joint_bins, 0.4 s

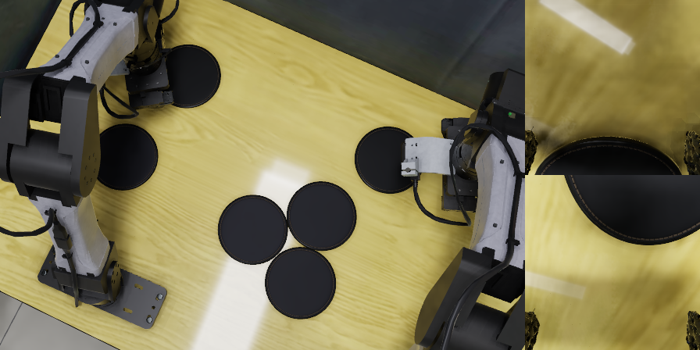R joints 3 115 86 -60 0 -108, 379 -211 52, 2 -1 -100, 94 35 2, 94. L joints 12 113 74 -52 0 -111, 343 302 14, 0 0 -100, 84 54 0, 94. Camera 62 -20 1059, 19 8 -98, 40 -92 0

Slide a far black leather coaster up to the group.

141 140 141 125 127 146 255 118 128 129 127 128 140 255
